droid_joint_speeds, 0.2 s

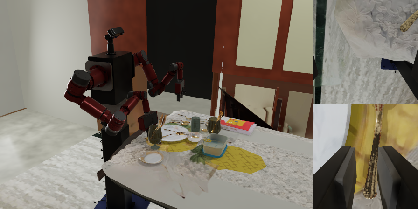R joints 148 -96 10 88 47 -103 -77, 341 -139 38, 17 -5 -98, -29 -96 0, 17. L joints -115 -90 105 -117 -10 140 -23, 381 434 120, 2 -1 -100, 3 -100 1, 78. Camera 937 -1680 859, -32 88 -34, 94 34 0

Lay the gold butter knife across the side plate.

[0.04, -0.16, 0.10, -0.19, 0.00, -0.09, -0.09, 0.74, 0.00, 0.00, 0.00, 0.00, 0.00, 0.00, 0.00, 0.00]
